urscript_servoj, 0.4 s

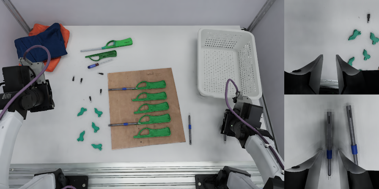R joints -15 68 25 -18 -2 -4, 218 -363 19, 46 -9 -88, -19 -98 0, 32. L joints 8 73 61 -49 0 1, 277 347 151, 48 6 -88, 12 -99 0, 21. Camera 10 10 870, 39 -2 -92, -1 -100 1
servoj([-0.2642, 1.1878, 0.4304, -0.3160, -0.0361, -0.0711]) # right
rq_move(165) # right
servoj([0.1329, 1.2705, 1.0692, -0.8583, 0.0016, 0.0146]) # left
rq_move(196) # left

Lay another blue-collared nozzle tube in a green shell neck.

servoj([-0.2642, 1.1877, 0.4288, -0.3143, -0.0359, -0.0706]) # right
rq_move(255) # right
rq_move(199) # left
